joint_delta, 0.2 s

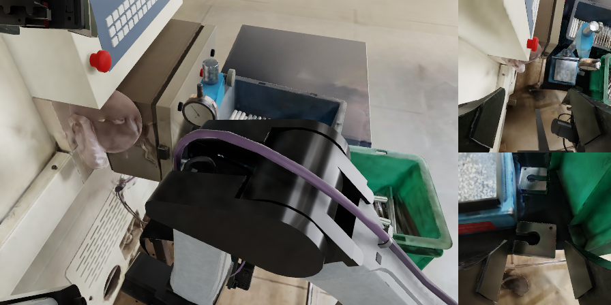R joints 72 140 54 6 72 80, 246 46 22, 92 -25 -31, -27 -96 -1, 74. L joints 17 59 74 -52 14 9, 275 257 427, 82 -1 -58, 1 -100 2, 87. Camera -78 37 617, 68 3 -73, 8 -100 3

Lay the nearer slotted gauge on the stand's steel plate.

R492522523510513500501
